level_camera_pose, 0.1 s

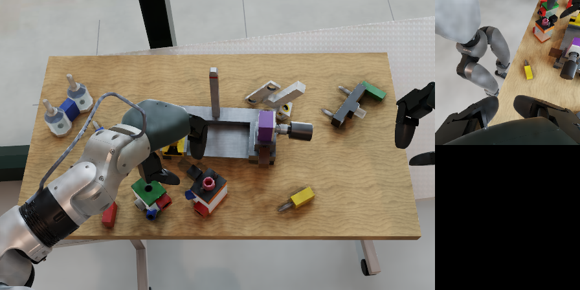R 224 555 275, -59 73 -33, -36 13 92, 18, tips -25 65 123, -23 89 119, -53 37 50. L -63 638 297, 37 87 -32, 63 2 78, 39, tips 20 57 120, 22 103 118, 49 35 46. Camera 803, -3 89 46, 100 3 0
R556639319441573467464513592018t500500500i500500500m500500500 L484659324537587468563502578039t500500500i500500500m500500500

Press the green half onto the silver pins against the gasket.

R556639319441573467464513592024t500501500i500499500 L479655322522595480567500574058t501496501i501504501
